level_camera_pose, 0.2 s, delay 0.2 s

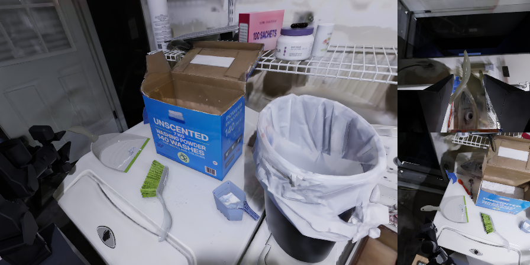R -520 389 576, 6 2 100, 5 -100 2, 46. Camera 487, -4 57 82, 100 7 0
R370597394506502600505400502046

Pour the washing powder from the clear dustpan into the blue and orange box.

R370597396506502600505400502046
